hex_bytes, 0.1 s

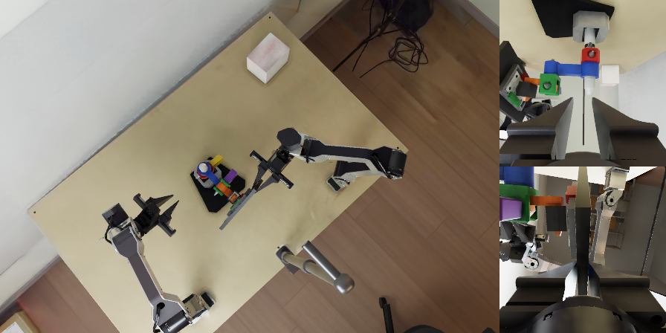R 19 1263 170, -65 8 -76, 76 12 -64, 11. L -239 1284 138, 60 51 62, -72 1 69, 23. Camera 1495, 0 98 19, 100 0 0

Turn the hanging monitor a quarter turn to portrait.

7C37FE82C8008D5808FFF800800800800800800BA4
